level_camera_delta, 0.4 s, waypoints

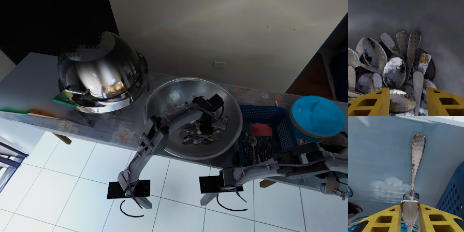R 656 861 240, 2 95 30, -100 1 4, 14. L 175 840 456, 31 95 2, -21 9 -97, 31. Camera 961, -2 84 54, 100 2 0

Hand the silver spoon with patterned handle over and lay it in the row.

R527552478494513503486 L484510500496503508501
